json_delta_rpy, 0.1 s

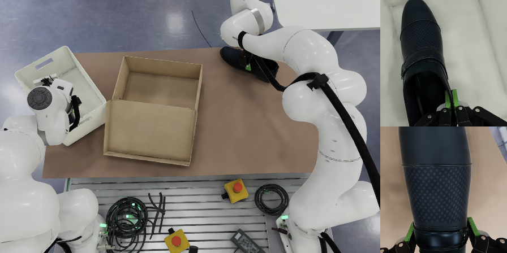R 633 -282 57, -22 -27 -94, 77 -64 0, 79. L 424 472 75, 35 13 -93, 48 -88 6, 7. Camera -146 3 1177, 40 0 -92, -3 -100 -1

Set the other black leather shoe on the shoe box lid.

{"right": {"position": {"x": -0.2, "y": 0.0, "z": 11.2}, "rotation": {"roll": 0.0, "pitch": 0.0, "yaw": -0.6}, "grip": 0.44}, "left": {"rotation": {"roll": -0.2, "pitch": 0.1, "yaw": 0.3}, "grip": 0.28}}
